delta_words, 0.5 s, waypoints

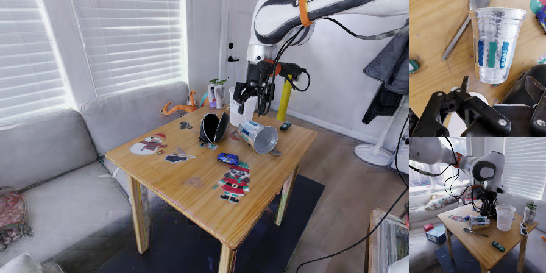R 166 314 686, -7 99 -14, -91 -12 -40, 88. Camera 410, 1 51 86, 100 -1 0

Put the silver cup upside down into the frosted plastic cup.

R left 3 down 70 near 17 cw 1
